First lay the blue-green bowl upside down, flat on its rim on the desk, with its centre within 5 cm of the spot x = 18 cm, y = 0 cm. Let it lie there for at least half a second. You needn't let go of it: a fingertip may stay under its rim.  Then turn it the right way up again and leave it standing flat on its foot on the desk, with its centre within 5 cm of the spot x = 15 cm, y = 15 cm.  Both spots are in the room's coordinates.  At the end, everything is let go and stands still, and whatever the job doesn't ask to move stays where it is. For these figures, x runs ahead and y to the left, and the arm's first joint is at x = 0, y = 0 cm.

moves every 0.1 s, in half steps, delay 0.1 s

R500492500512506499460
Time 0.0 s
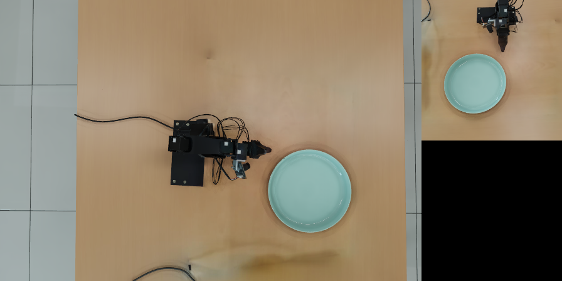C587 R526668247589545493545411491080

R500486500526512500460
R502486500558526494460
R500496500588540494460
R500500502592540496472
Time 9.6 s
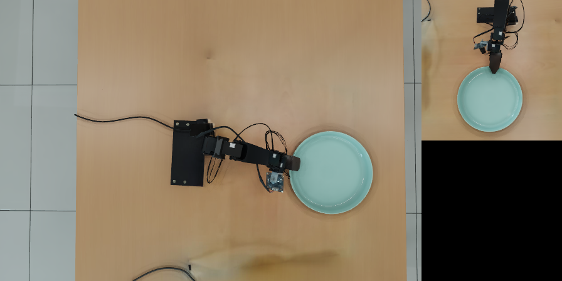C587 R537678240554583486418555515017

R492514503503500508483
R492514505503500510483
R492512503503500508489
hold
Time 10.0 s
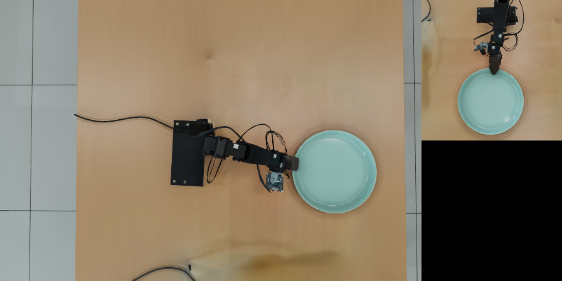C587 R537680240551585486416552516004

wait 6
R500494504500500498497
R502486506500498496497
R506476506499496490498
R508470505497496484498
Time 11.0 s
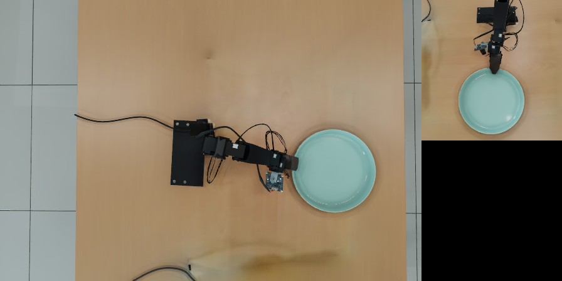C587 R536680241549586487415550516004

R512462503497496478497
R516456503496496474498
R520464503496496476498
R518474499497498480498
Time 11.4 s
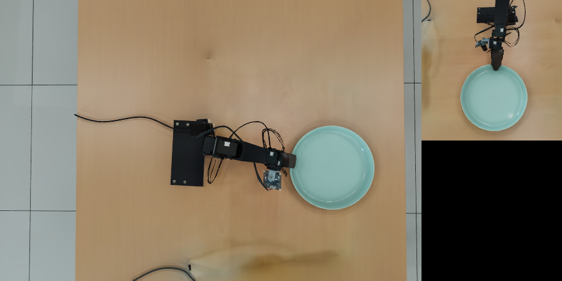C587 R535677242549586489415550514004

R516478499497500482498
R516478499497500482498
R518478497497498482498
R518478499497498482498
R512482499497500486498
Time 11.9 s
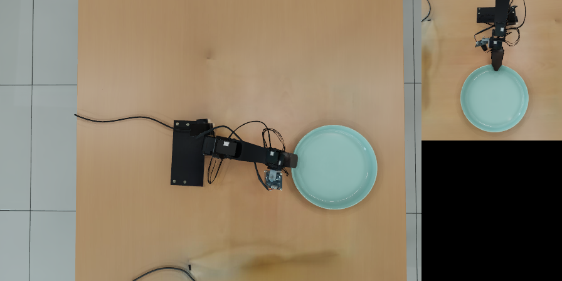C587 R536676242552585488416553514004

R506492500497500492498
R504496500
R504496500
R502496498
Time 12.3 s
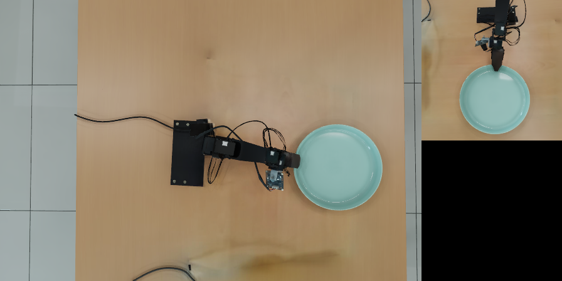C587 R536675242554583488418556513004

hold
hold
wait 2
R505486512499492492498
R508470524497484486498
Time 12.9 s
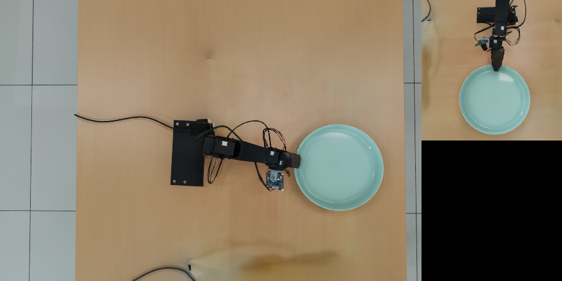C587 R537674242556582488419557512004

R510468535497474482498
R509476540499472482498
R505478546501470482498
R505474548501468480498
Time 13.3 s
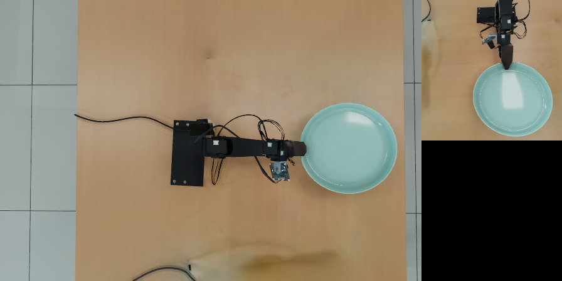C587 R539668249568573499427568497004

R501474550501466480498
R499474550503466480498
R497472550505466478498
R493472551507468478498
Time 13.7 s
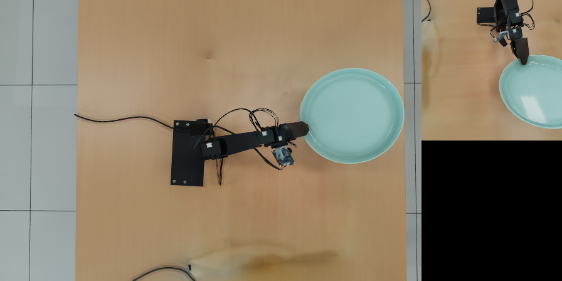C587 R539663260576563517439577482004

R489472551507466478498
R487470551509466479498
R483470549509468481498
R481470547511468479498
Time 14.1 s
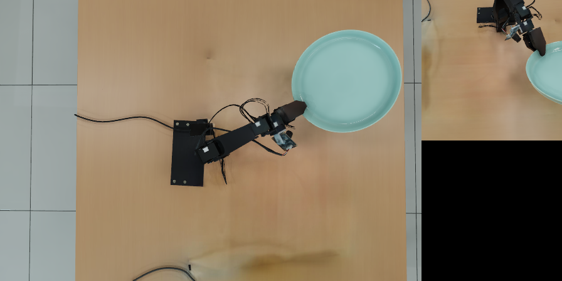C587 R537658271577551539457586473004

R477470548513468479498
R475470548513468481498
R471470546513466481498
R469470544515468483498
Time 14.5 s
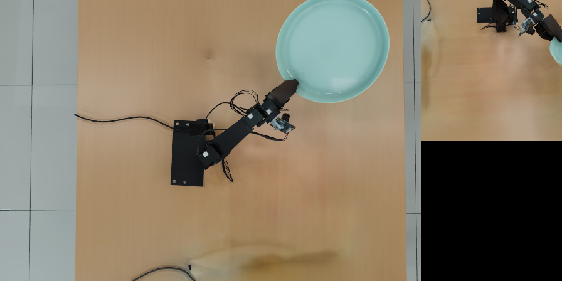C587 R532652281570536562475593474004

R465472540515468485498
R462472538517468485498
R458472537517468487498
R456470535517468487498
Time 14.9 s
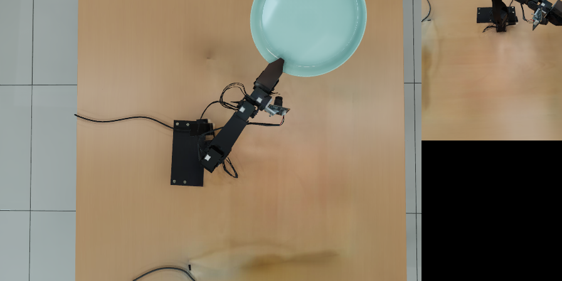C587 R524646290556520581492598481004

R454472533517468489498
R454474531517468491498
R452476527517468491498
R450476525518468493498
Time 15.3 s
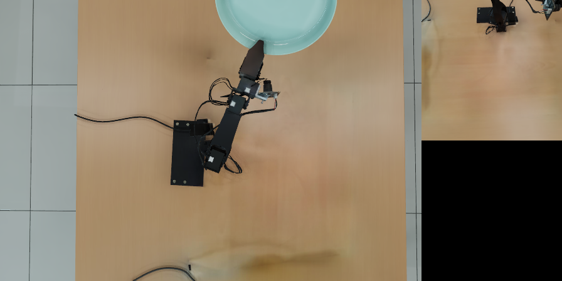C587 R514640296535504594503600495004

R471486516510482495498
R477490510505486492498
R469488512507482488498
R467486512509482489498
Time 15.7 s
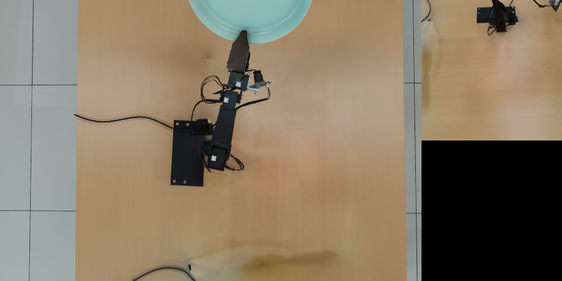C587 R507636300520493598509599505004

R482494507504490494498
R486498505502492494498
R484498505503492492498
R482496505504490494498
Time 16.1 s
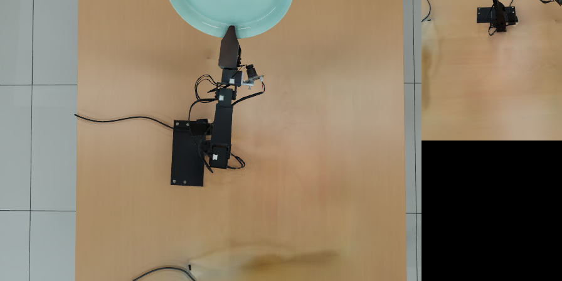C587 R502634301511487598514598512004

R484496507502492494498
R486498507500494494498
R486498505502494494498
R486498505502494494498
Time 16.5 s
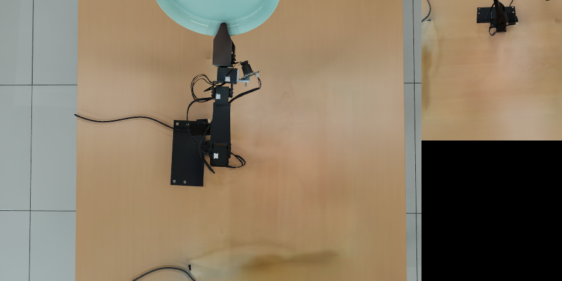C587 R499632301505483598517597516004

R490502505
R496504504
R498506504
R498504502
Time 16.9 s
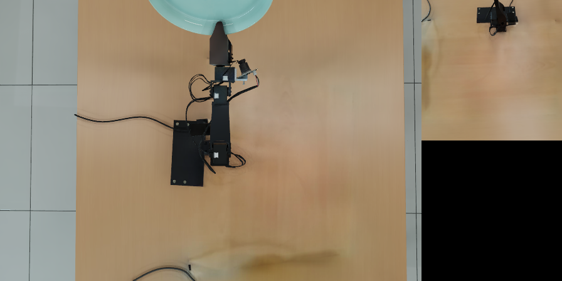C587 R498631302502481598519597518004

R498504502
R498506502
R500504502
hold
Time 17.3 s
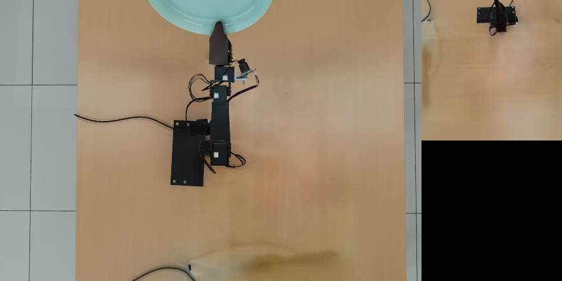C587 R498631302502481598519596518004

hold
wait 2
R500500500499504478498
R500500500499508454498
R500502500499512428498
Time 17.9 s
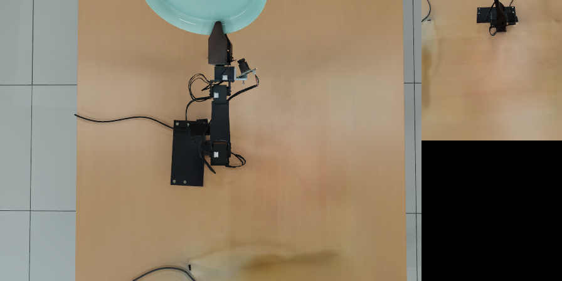C587 R498631302502481598532593517004

R500500500500518406498
R498502500500518404498
R498504502498518404498
R500504502498520404498
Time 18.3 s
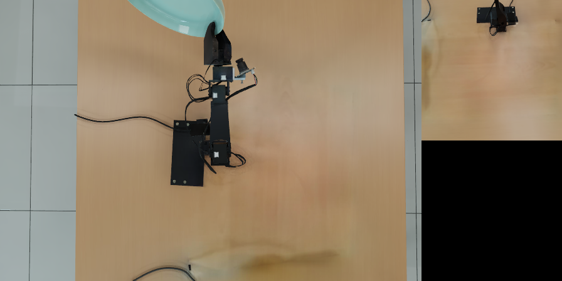C587 R498631302499480598589545510003

R502504500500520406498
R500504500500520406498
R500504500500522404498
R500504500500522404498
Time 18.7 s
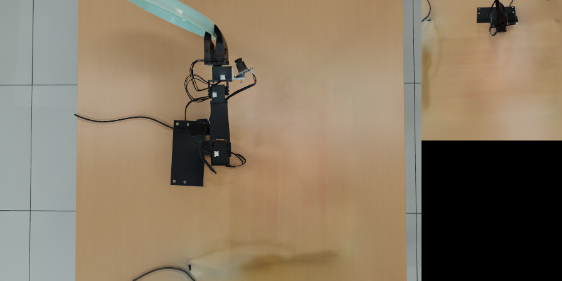C587 R498631302499481598595468495003

R500504500500522406498
R502502500502524406498
R504502500500524406498
R502502500499520426498
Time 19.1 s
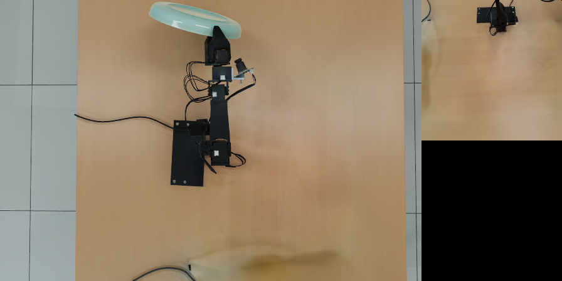C587 R497631302499481598544412484003

R504502500501516448498
R502518498498510464498
R502536496496508474498
R503548488491506483514
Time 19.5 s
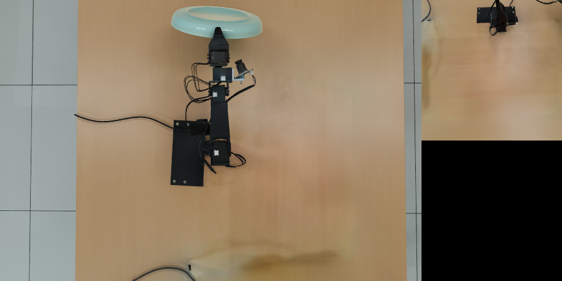C587 R496633302500481598506402481003

R505548482490504493500
R504552468482502497510
R503564456470502500500
R502548474476502500500
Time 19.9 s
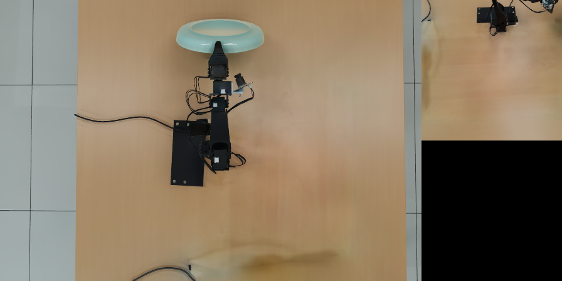C587 R496640296500483599500401483014

R503556482472502500507
R504570476464502500507
R505564480466502500506
R503558486468502500509
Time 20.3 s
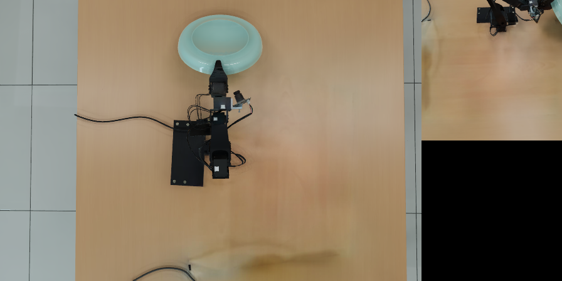C587 R496651291500501600500400501019

R503574488458502501508
R503580486454502501510
R503570488458502501507
R503548490470502502505
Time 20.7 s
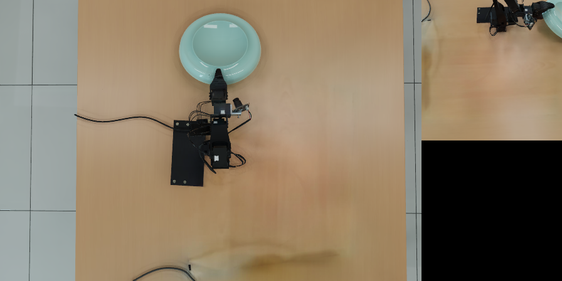C587 R496663289500521598500402521028

R503540488474502502500
R503538488476502502500
R501538488476502502500
R501526490482502501500
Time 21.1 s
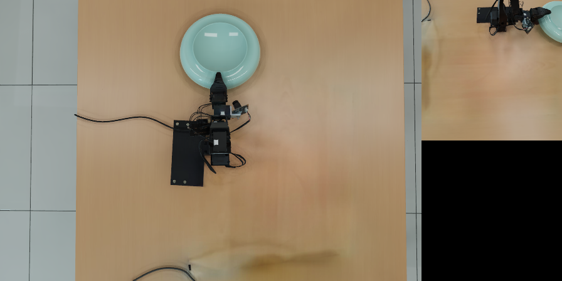C587 R496669288500533595500405533031

R503524490484502501500
R503524488484502501500
R501526488480502501500
R501526488482502501500
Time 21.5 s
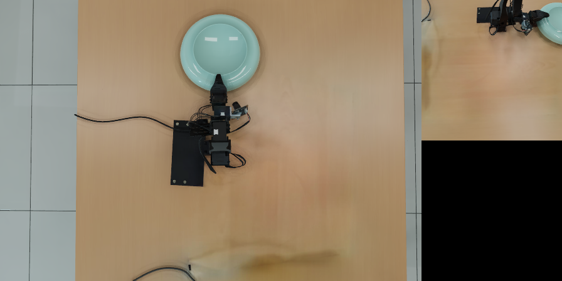C587 R496672288500537593499407537031

R501526486484502501500
R501524486482502501500
R503516490484502501500
R503512490488502501500
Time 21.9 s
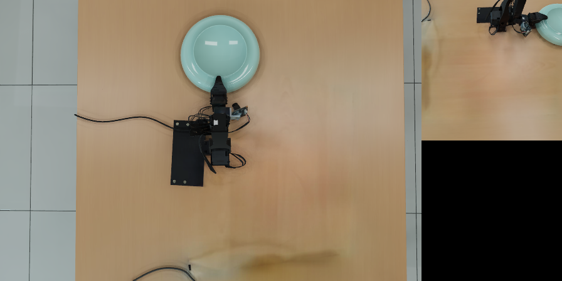C587 R496674288501539592499408539031

R501512490488502501500
R501512490488502501500
R501512490488502501500
R501512490488502501500
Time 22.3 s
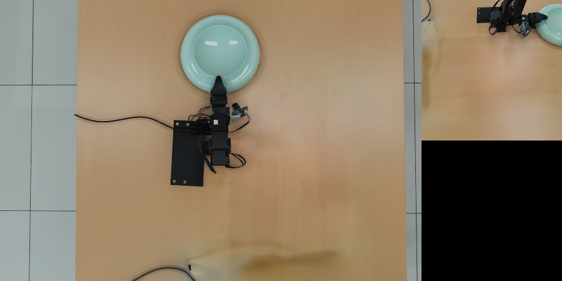C587 R496674288501539592499408539031

R501510492488502501500
R502508494492502501500
R502506494494502500500
R502506496494502500500
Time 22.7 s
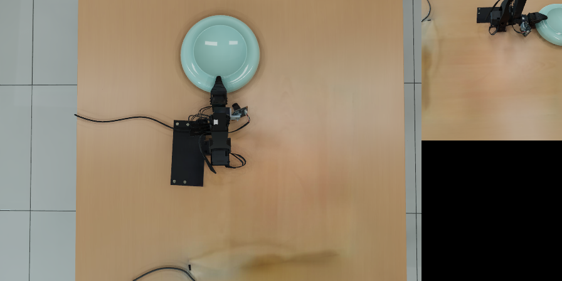C587 R497674287501539592499408539031

R502506496494500500500
R502504496
R500504498
R500504498
R500504498
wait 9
R500480500508500499500
R498458500516498499500
R498438504530498500500
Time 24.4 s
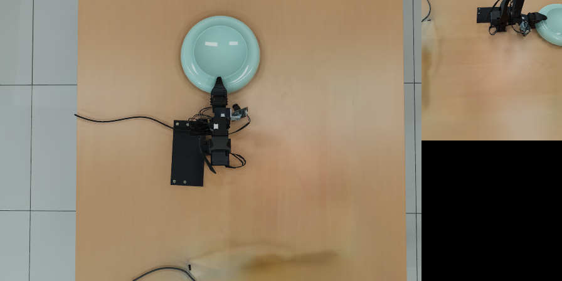C587 R497674286501545589500411545031

R501422516548500501500
R502412524560500498493
R500408526566500498493
R500408526566500498488
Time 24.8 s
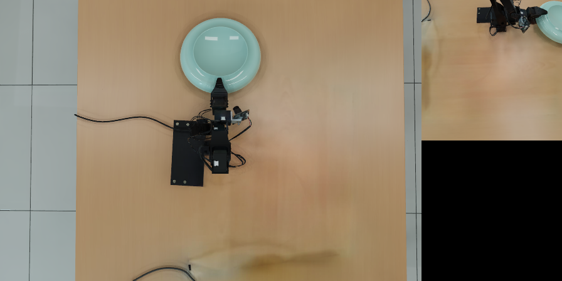C587 R497666286501535594501406535029

R500410526562500498491
R500408528562500498487
R500404530564500498491
R500408532560500498490
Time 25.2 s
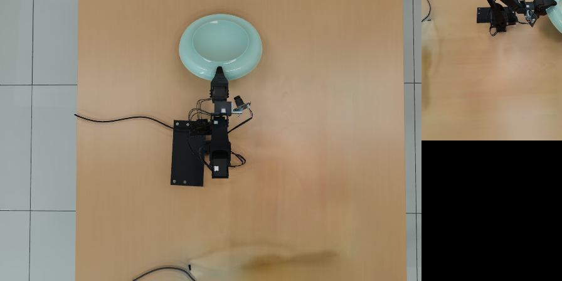C587 R497655291501509600501400509017

R498414530556500498494
R499436514542500497488
R498456500530500498491
R498462496526498498495
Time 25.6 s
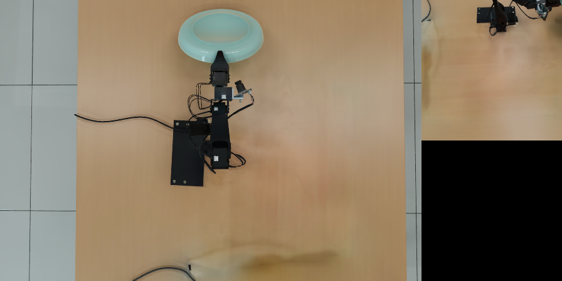C587 R497647296502492600501400492006

R498464496526498498495
R498464496526498498495
R498450504526498502495
R499442512522498507495
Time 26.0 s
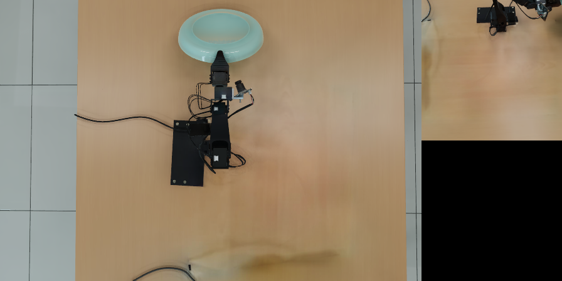C587 R497646296502492600500400492006

R499436516521498509495
R499434516519498511495
R499434514521498511495
R501432514523498511495
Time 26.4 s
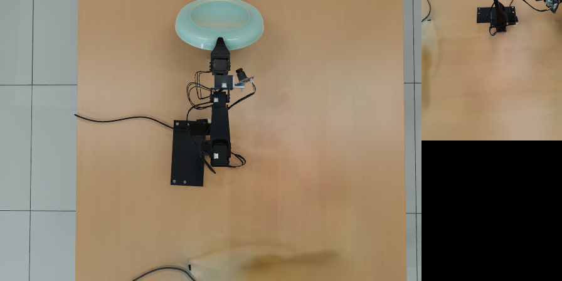C587 R497639301502492600505400492006

R500450506520494529495
R498464496519490549496
R497474492517484575495
R497474492518480597495
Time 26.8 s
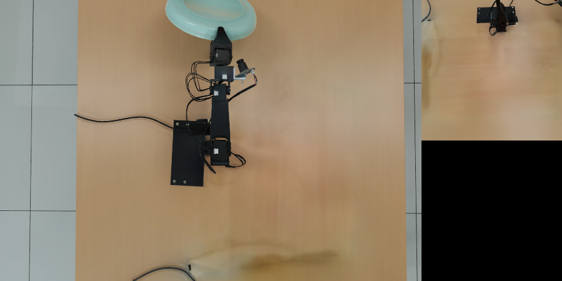C587 R498636303502491600535407491006

R495470492519480601496
R495470492519480601496
R495468492519480601496
R495468490519482603496
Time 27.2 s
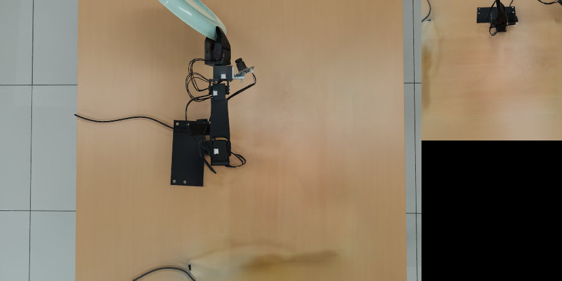C587 R498636303500492600592460497006

R497468490519482603496
R497468490519484603496
R497466490521484603496
R497466492519486603496
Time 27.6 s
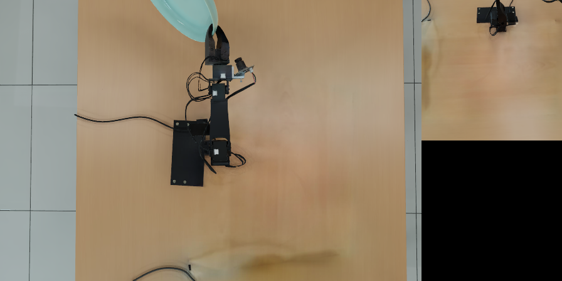C587 R498636303499492600592539504005

R499468492519486603496
R499468492521486603496
R501468492519490579496
R501470492518494555496
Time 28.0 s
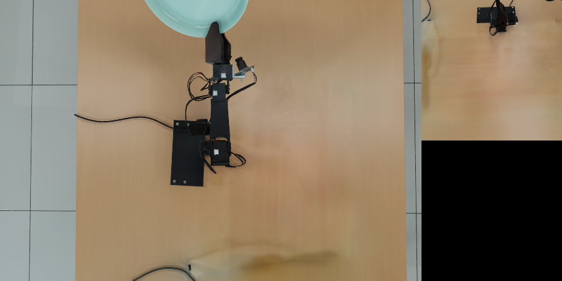C587 R497636303500491600538592508005

R499472492518496529496
R501470492518500507496
R501470492518500503496
R501470492518500501496
